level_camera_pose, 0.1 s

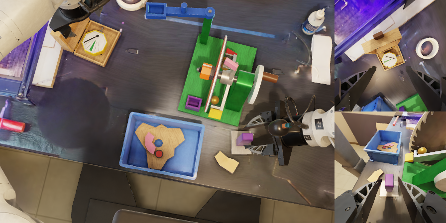R 194 988 172, -71 70 1, 0 -1 100, 45. L -205 932 446, 0 100 4, 72 -3 70, 79. Camera 1068, 0 97 23, 100 0 0
R549747293429570501500499600045 L449733362500600504572497570079

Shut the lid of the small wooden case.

R548747293429570501500499600047 L443732365505600500560497580080
